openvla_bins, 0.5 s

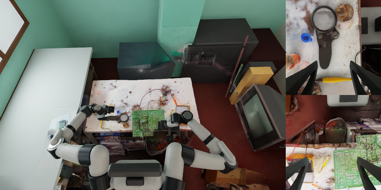R 165 236 1120, 2 52 86, -100 0 2, 89. L -261 163 1262, 42 50 76, -4 84 -54, 59. Camera 1239, -3 -53 -85

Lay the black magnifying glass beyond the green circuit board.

128 128 128 128 128 128 252 125 123 145 129 135 126 170
